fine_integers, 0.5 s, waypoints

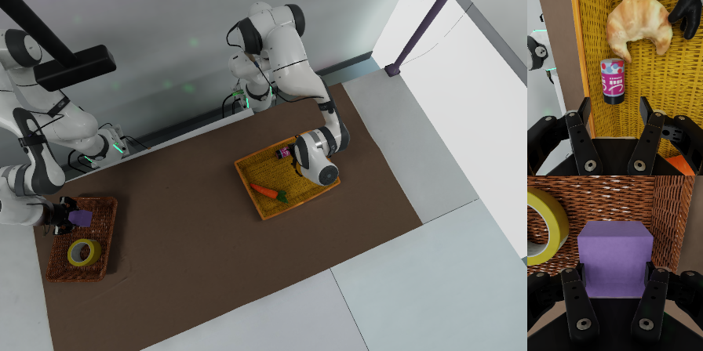R 354 -493 140, -2 4 -100, -92 39 3, 56. L 432 400 112, -56 -4 -83, 83 -3 -56, 66. Camera 767 131 1204, -26 11 -96, 38 92 0
35411,-49266,13995,-17237,26161,633,5563,43214,40015,11158,-19152,-18869,6249,6596

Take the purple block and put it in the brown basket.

35027,-50211,13937,-17269,26212,-41,1486,43182,41453,10722,-18625,-18832,5948,6580
